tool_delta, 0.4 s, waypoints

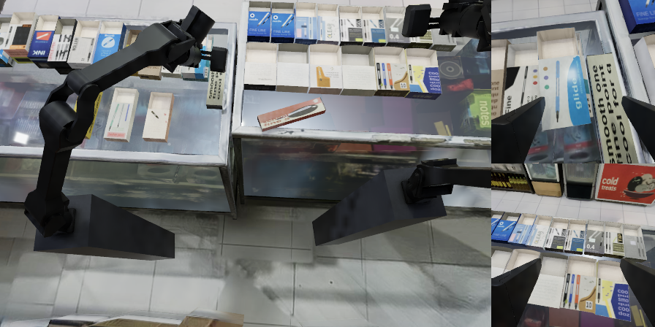R 420 577 549, -7 68 73, 100 1 9, 86. L -138 745 565, 10 84 54, 98 0 -18, 83. Camera 833, -1 95 32, 100 1 0

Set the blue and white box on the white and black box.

R500500500 L513475506509499487503
